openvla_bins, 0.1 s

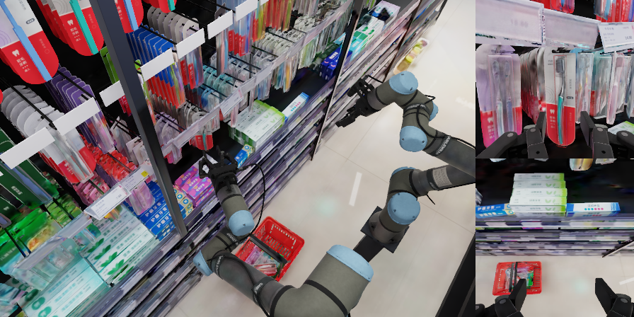R 422 -161 1308, -38 25 89, 65 -62 45, 88. L -95 -26 1159, -35 -76 54, 94 -28 20, 48. Camera 2054, 0 -58 -82

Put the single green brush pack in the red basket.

128 128 128 128 128 128 255 126 125 130 130 129 130 138
